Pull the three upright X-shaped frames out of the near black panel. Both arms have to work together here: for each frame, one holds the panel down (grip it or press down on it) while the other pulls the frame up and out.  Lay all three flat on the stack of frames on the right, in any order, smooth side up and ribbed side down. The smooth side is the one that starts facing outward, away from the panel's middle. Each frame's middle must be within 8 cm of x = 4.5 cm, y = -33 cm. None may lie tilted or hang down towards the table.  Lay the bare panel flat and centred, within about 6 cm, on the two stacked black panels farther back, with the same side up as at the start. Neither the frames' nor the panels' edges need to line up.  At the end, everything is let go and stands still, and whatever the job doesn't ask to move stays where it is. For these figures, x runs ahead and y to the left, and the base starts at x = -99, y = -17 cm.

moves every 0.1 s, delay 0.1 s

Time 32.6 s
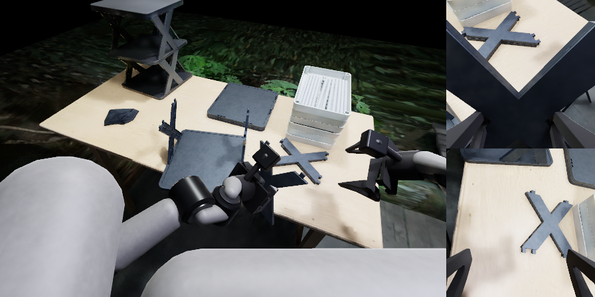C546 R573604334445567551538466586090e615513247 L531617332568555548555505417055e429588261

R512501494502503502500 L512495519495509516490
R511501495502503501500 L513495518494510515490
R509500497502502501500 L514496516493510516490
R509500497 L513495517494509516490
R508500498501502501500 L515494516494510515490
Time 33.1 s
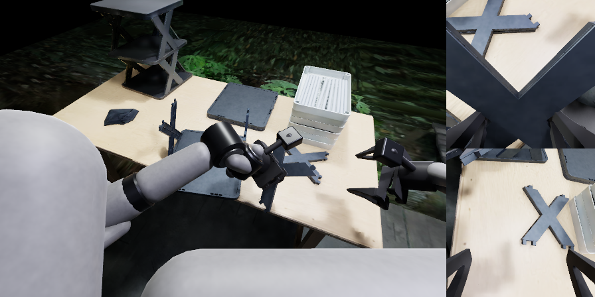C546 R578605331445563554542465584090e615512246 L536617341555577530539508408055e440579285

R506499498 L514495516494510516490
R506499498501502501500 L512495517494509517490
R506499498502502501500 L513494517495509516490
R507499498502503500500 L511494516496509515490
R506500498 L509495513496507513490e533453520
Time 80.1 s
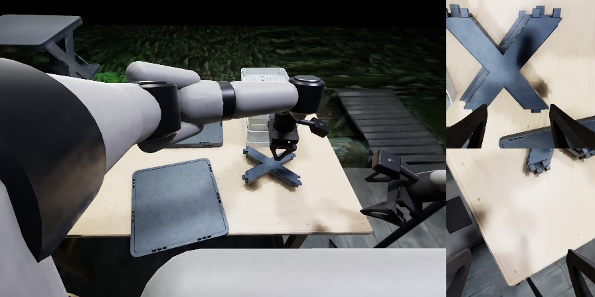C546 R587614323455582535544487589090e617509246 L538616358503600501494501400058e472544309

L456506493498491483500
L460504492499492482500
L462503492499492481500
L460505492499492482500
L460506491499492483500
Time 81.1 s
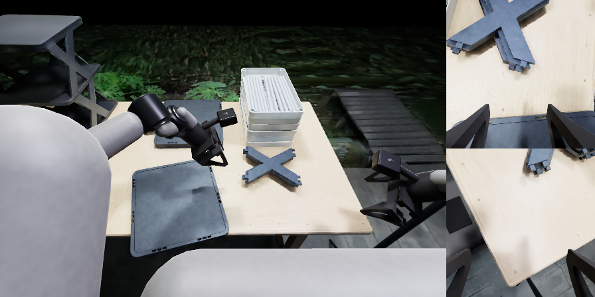C546 R587614323455582535544487589090e617509246 L501614351564577506520491402054e421563277

L463505488498492483500
L463506488498492483500
L464504489499492483500
L463506489498491483500
L466508487496489485500
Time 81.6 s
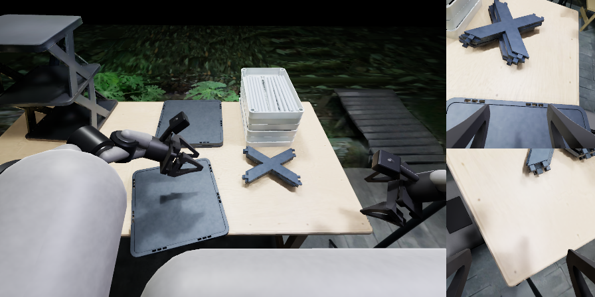C546 R587614323455582535544487589090e617509246 L485613346585551514527481406054e411559261

L471508486496488486500
L478507484495487487500e492478489
L481508483494486488500
L488509479493486489500
L494508477492486490500
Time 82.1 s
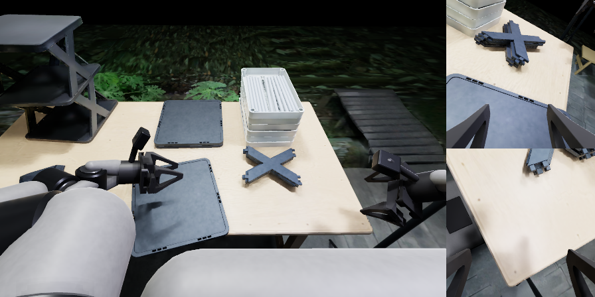C546 R587614323455582535544487589090e617509246 L474614339591529531540465415054e407548255

L495507478492485491500
L495505480493485491500
L496505480493485490500
L496504481492485490500
L496504481492485490500
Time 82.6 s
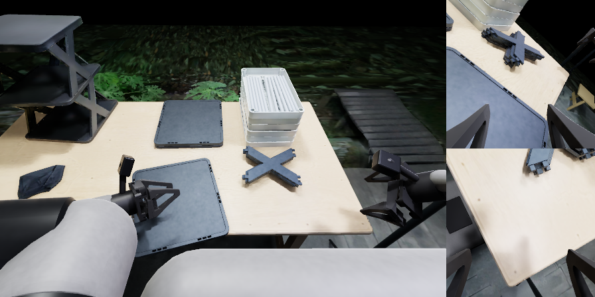C546 R587614323455582535544487589090e617509246 L473617328585518550551444434054e407538256

L496504482493485491500
L496505481493484491500
L496504480492484490500
L495504480492485490500
L496504480493485490500
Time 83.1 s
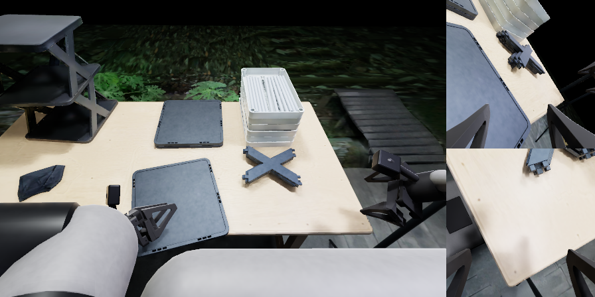C546 R587614323455582535544487589090e617509246 L471620317571513569553426459054e408538255

L497504480493485490500
L497504479493485490500
L497504480493485490500
L497504480493485489500e502509486
L498506482494485488500e502513485
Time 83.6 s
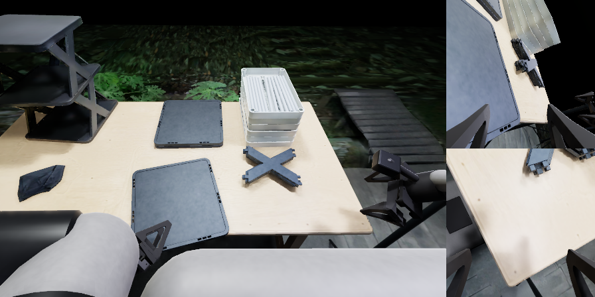C546 R587614323455582535544487589090e617509246 L469623306553513584546413484054e408541252

L497506490497485489500
L496508492499484489500
L497515486498484488500
L499518488500485487500
L498521489500485488500
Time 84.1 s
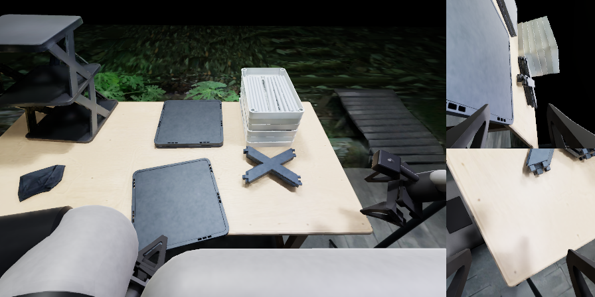C546 R587614323455582535544487589090e617509246 L468627299532509594527404500054e410550245

L499520492501487489500
L500517494502489490500
L500515495502491491500
L501509496500495495500
L500508496500496497500
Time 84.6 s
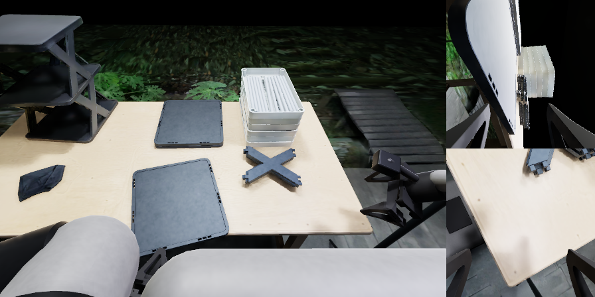C546 R587614323455582535544487589090e617509246 L467635296513503599509400501054e413563237

L499507497501495496500
L500509495500495495500
L503510492498495494500
L502511492498495495500
L502510493499495495500
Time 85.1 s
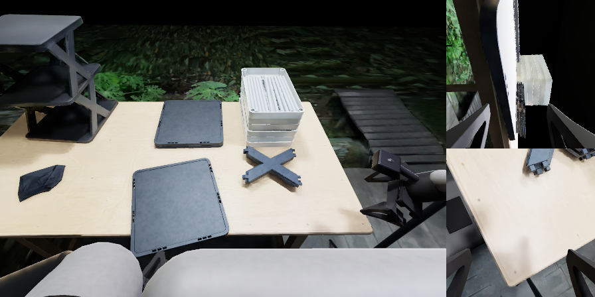C546 R587614323455582535544487589090e617509246 L466638296506499600503400499054e415569230

L501507494498496497500
L501504497
L500502499
hold
hold
